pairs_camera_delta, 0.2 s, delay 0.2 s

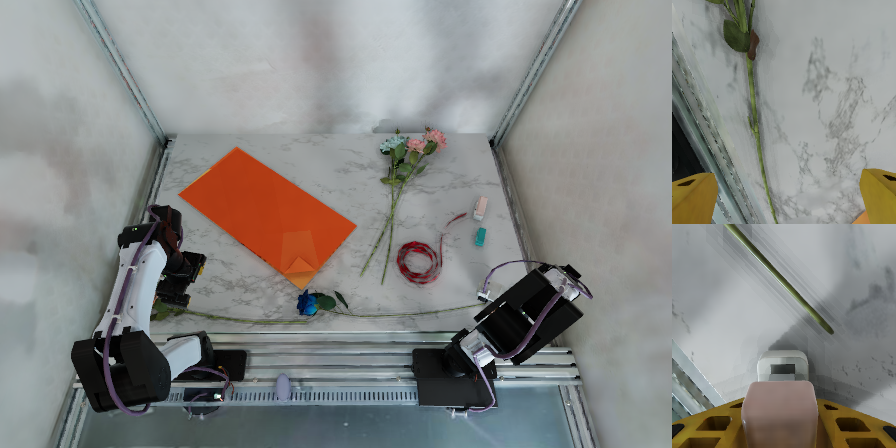R 428 241 960, -13 45 88, 52 -72 45, 26. L -347 151 886, -1 51 86, 18 -84 51, 69. Camera 967, 1 -51 -86

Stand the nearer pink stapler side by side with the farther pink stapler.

R: position x=-1 y=-20 z=-30 rotation rx=-0.1 ry=+0.1 rz=+0.5 grip=-26 | L: grip=+1
